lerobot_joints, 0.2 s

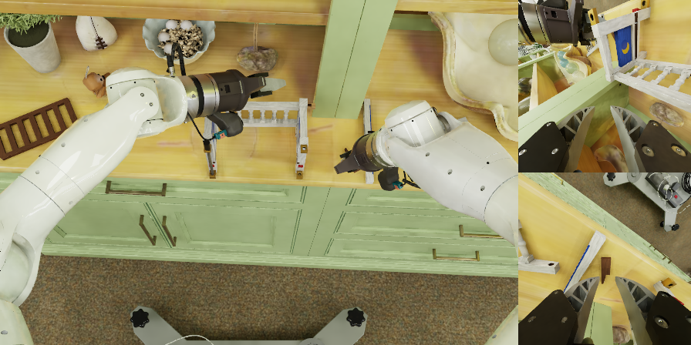R joints 12 -48 -46 -78 -72 -36 -3, 558 -223 30, 30 17 -94, -48 88 0, 23. L joints 17 -59 -8 -67 49 -34 -5, 631 -58 193, 41 -79 -46, 27 58 -77, 23. Camera 85 -26 1048, 40 0 -92, 0 -100 0
{"right_j1.pos": 12.0, "right_j2.pos": -48.4, "right_j3.pos": -46.2, "right_j4.pos": -77.7, "right_j5.pos": -72.3, "right_j6.pos": -35.7, "right_j7.pos": -3.1, "right_grip.pos": 29, "left_j1.pos": 16.9, "left_j2.pos": -59.4, "left_j3.pos": -8.5, "left_j4.pos": -67.3, "left_j5.pos": 49.5, "left_j6.pos": -33.8, "left_j7.pos": -4.9, "left_grip.pos": 30}

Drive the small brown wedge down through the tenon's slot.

{"right_j1.pos": 10.7, "right_j2.pos": -49.1, "right_j3.pos": -46.3, "right_j4.pos": -76.6, "right_j5.pos": -72.5, "right_j6.pos": -34.9, "right_j7.pos": -3.3, "right_grip.pos": 31, "left_j1.pos": 16.9, "left_j2.pos": -59.4, "left_j3.pos": -8.5, "left_j4.pos": -67.3, "left_j5.pos": 49.5, "left_j6.pos": -33.8, "left_j7.pos": -4.9, "left_grip.pos": 31}
